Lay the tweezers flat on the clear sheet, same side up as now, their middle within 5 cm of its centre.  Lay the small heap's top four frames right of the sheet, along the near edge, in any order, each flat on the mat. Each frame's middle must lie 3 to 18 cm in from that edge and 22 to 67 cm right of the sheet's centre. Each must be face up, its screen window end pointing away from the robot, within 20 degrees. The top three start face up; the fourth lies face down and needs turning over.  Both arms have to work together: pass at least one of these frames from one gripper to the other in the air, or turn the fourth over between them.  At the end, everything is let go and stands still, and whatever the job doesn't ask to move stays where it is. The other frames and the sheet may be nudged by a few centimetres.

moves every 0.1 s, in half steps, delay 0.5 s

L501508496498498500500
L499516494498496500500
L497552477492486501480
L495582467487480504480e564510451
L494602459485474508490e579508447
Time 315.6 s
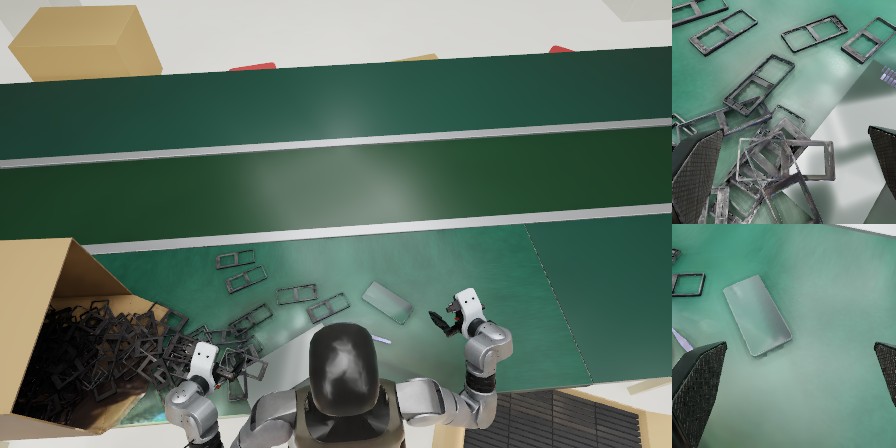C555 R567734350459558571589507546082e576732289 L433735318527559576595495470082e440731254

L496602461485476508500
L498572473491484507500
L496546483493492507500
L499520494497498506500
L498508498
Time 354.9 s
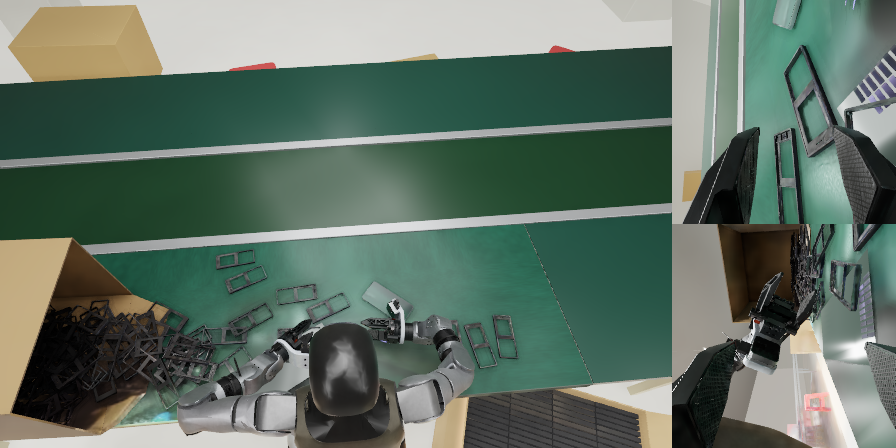C555 R513758342400500506500600493071e568731310 L482759344560535572502589455041e426719283

R495492503 L507494497
R497494504 L506494499
R500496502 L504496499
R500496502
hold
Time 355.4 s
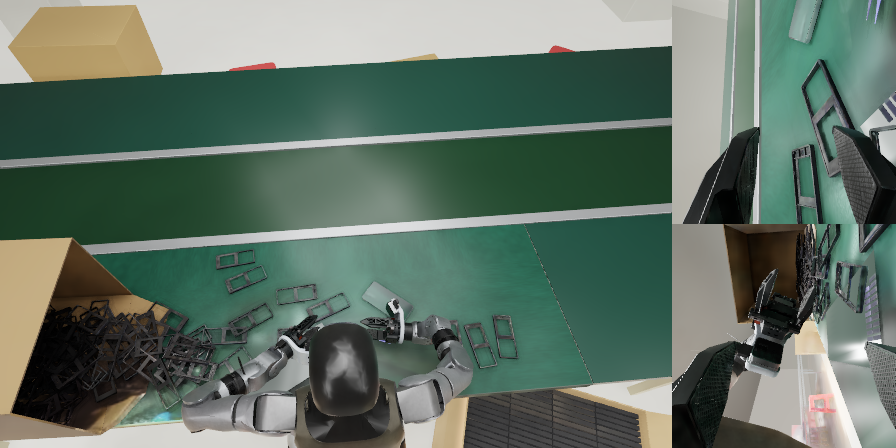C555 R513758342400498506498600493071e568731310 L484758346562532572501591459041e427721284

hold
hold
hold
L498502500496500501500
L494502499492498503500
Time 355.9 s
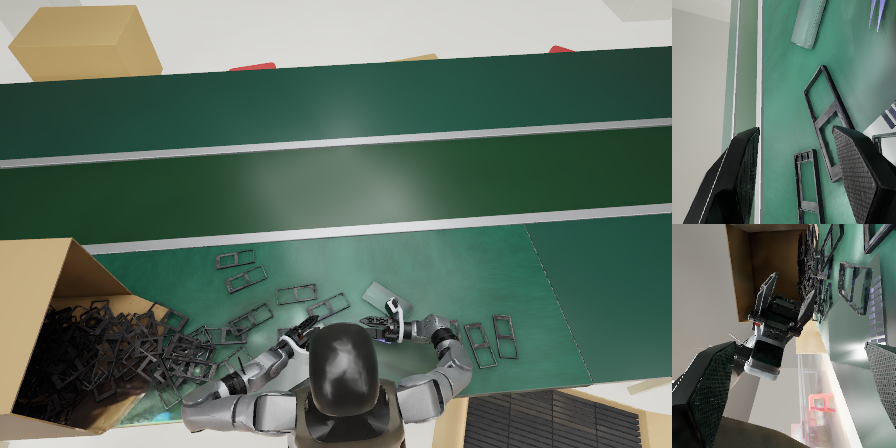C555 R512757342400498505497600494071e567731311 L485757345563531571501591459041e427721284

L484506496468492509522
L474508496449488515522
L469510493428482520512
L463514488416478522500
L460516484407476525500
L455520479405474526500
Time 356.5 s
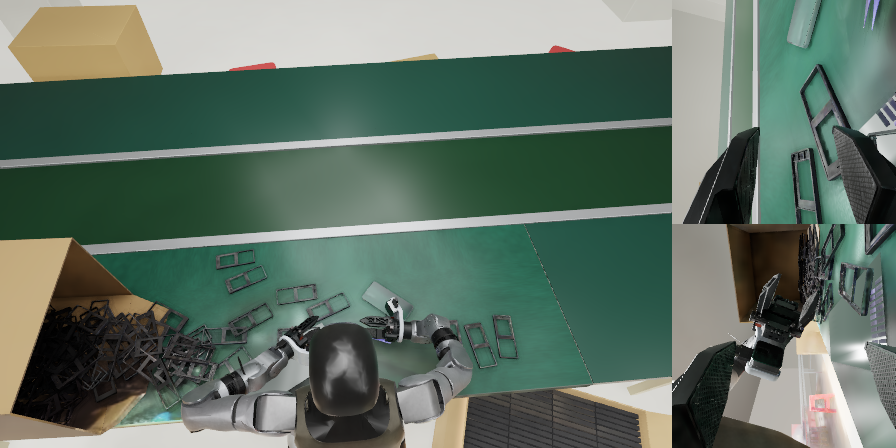C555 R512757342400497506497600494071e567731311 L484758345562535570499590456045e426720285

L455520479407474527500
L451524479407474527500
L457522479424476523500
L464518485443480518500
L475512490468486509500e513504520
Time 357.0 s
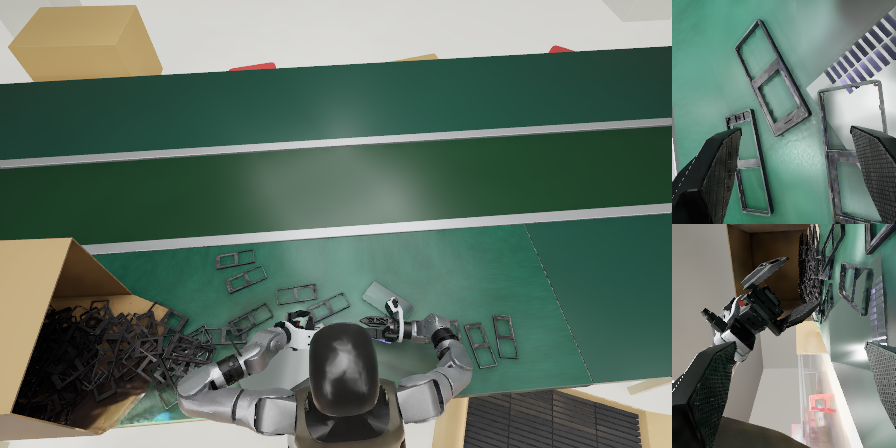C555 R512757342400497505497600494071e567731311 L477759344544577545494553416062e426714292

L486504500485492504500
L493498507
L498492514
L500492512
L500492512
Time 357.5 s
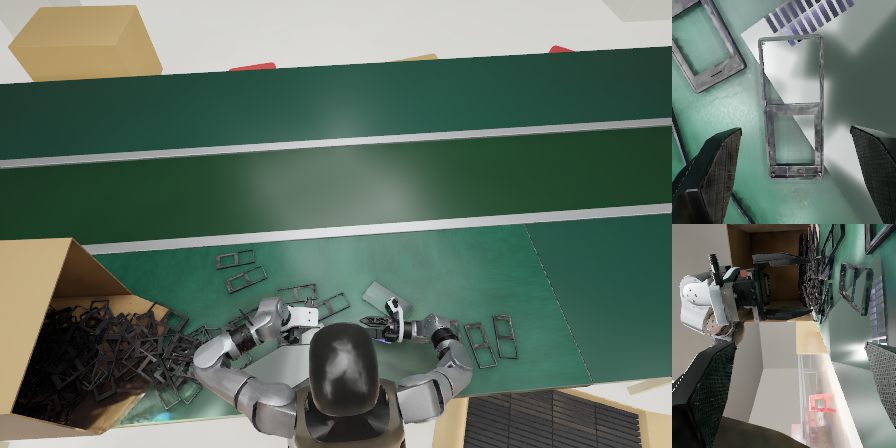C555 R512757342400498505497600494071e568731311 L470762340525597501502501400062e431712306

L499494510
L499496506
hold
hold
hold
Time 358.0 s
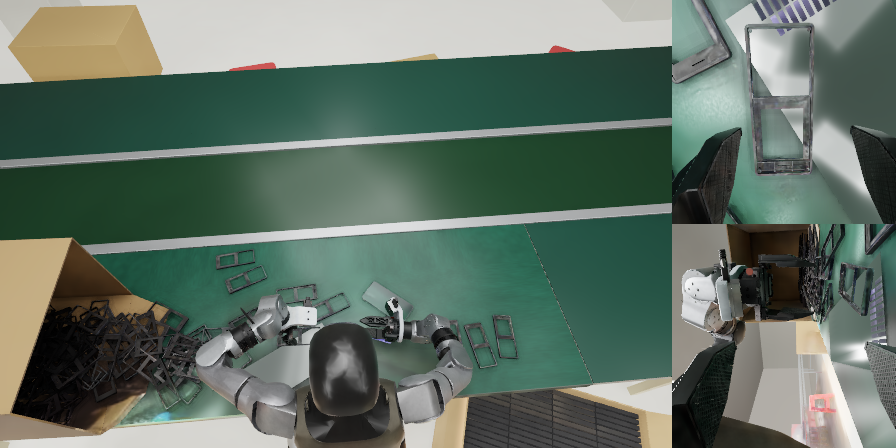C555 R512757342400498505497600494071e568731311 L469762339524597497504496400062e432713307

hold
L500508500
L498516502500500502500
L492538503501498506500
L487558504500496512500
L488556502499498510500
L488544500499498508500
L490532499
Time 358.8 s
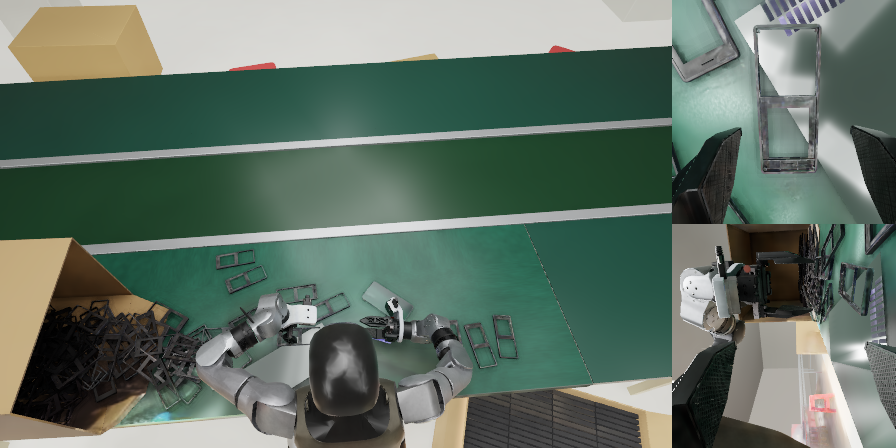C555 R512757342400498505497600494071e568731311 L469762340525597498504497400062e432713307

L496528497
L496520497
L497516495
L499510496
L499508496
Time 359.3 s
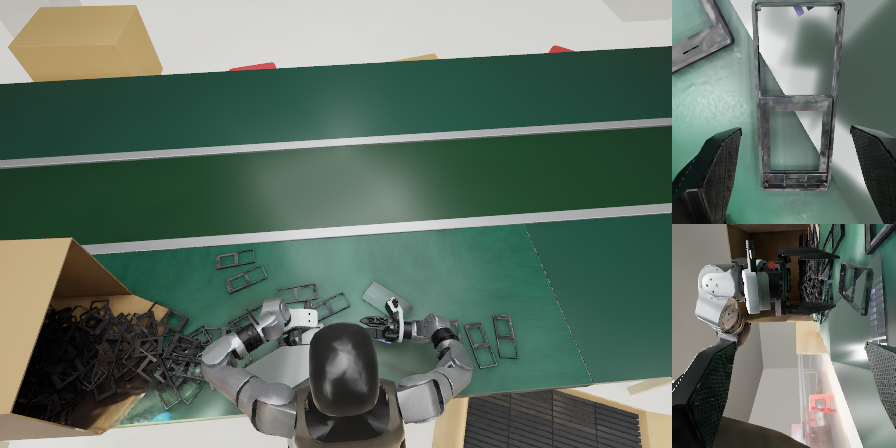C555 R512757342400498505497600494071e568731311 L468771341520598499506497400062e433717308

L499506496
L499506496
L499506496500500502478
L499506496500500502478
L499504496500500500488
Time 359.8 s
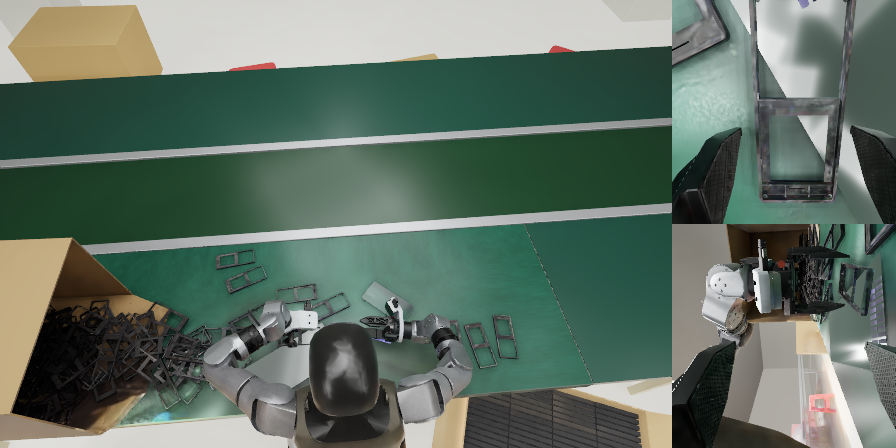C555 R512757342400498505497600494071e568731311 L468774341519598499506498400062e434718307

L501504494
L501502496
L501502496
L501502496
R497496504497500504500 L502490498502502498500
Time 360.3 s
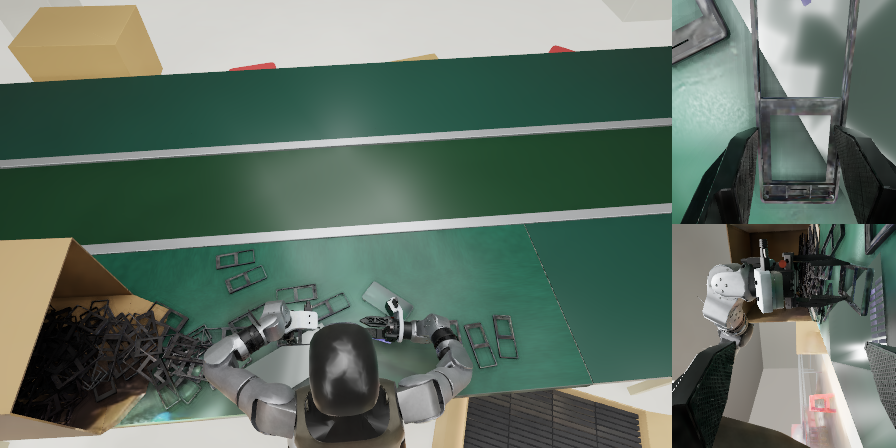C555 R512757342400498505497600494071e567731311 L467774342519598499506498400041e434718307

R495490505497500508500 L506480499507504497500
R495492505497500508500 L516450502519510493500
R496498499495500505500 L525424512534514489500
L540428516551522481500
R498504498 L552446518562526477500
R498502498 L562460521575534473500
